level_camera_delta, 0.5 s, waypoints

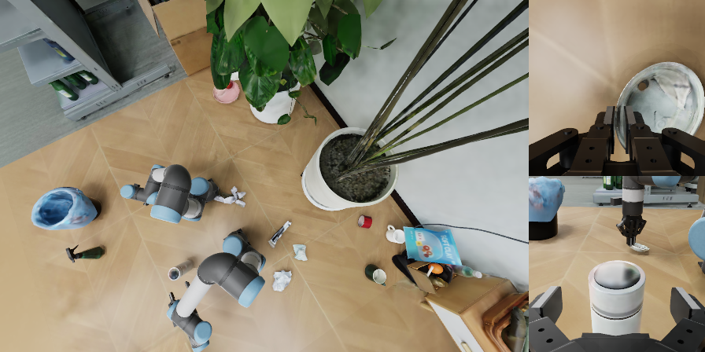R -453 1190 -343, -55 25 80, 82 0 57, 85. L -738 1381 165, 0 100 0, 36 0 93, 7. Camera 1437, 0 97 22, 100 0 0

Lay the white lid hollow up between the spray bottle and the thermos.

R501499500500500500501 L518445475500493501493
